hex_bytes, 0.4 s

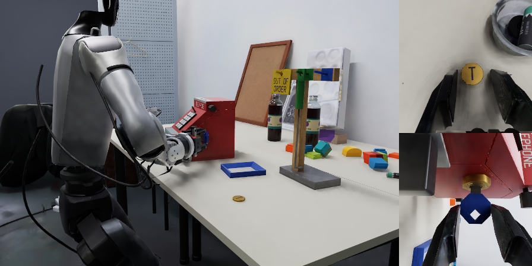R 12 181 858, 53 -1 85, -1 -100 0, 34. L -173 248 1120, 57 72 -40, -56 -2 -83, 37. Camera 259, 0 19 98, 100 1 0

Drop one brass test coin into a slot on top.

7A77FF7BF82E7F5818FE97FD8007FD8057E87F3C2A
